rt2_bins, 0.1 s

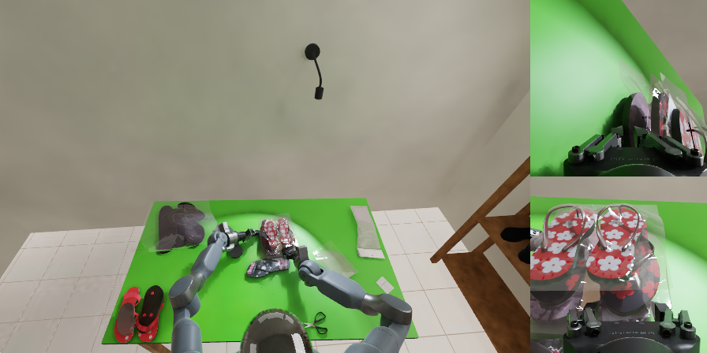R 640 -147 19, 75 18 -63, 18 -98 -7, 66. L 746 9 26, 45 -73 -52, 0 -58 81, 15. Camera -53 22 1300, 70 -4 -71, -7 -100 -1

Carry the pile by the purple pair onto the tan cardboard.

0 128 128 127 128 128 128 191 128 128 127 129 128 128 229
